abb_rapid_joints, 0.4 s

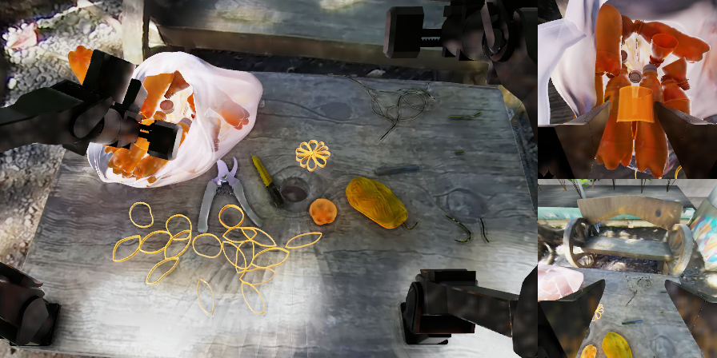R joints 0 69 74 -44 -1 0, 350 -307 294, 78 1 -62, 1 -100 -1, 86. L joints -25 87 49 -22 -4 -8, 328 167 70, 49 -15 -86, -29 -96 1, 62. Camera -137 -64 718, 50 0 -87, 0 -100 0
T_ROB_R: MoveAbsJ [0.3,69.0,74.4,-44.1,-0.8,-0.1], vmax, fine, tool0;
T_ROB_R: g_MoveTo 85.9;
T_ROB_L: MoveAbsJ [-25.5,86.6,49.2,-21.9,-4.2,-7.8], vmax, fine, tool0;
T_ROB_L: g_MoveTo 61.9;

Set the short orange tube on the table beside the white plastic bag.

T_ROB_L: MoveAbsJ [-25.5,86.5,49.1,-21.7,-4.0,-7.8], vmax, fine, tool0;
T_ROB_L: g_MoveTo 46.2;
